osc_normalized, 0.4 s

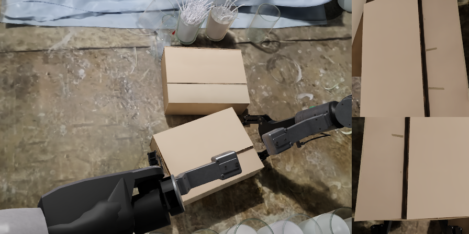R 446 -169 68, 12 52 -84, 91 27 30, 70. L 380 53 67, 41 -20 -89, -90 -27 -35, 70. Camera 163 192 859, 40 -21 -89, -14 -97 17

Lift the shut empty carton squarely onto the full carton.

[-0.062, -0.007, 0.132, -0.014, 0.002, -0.134, -1.00, 0.055, 0.003, 0.136, 0.017, 0.002, -0.129, -0.97]
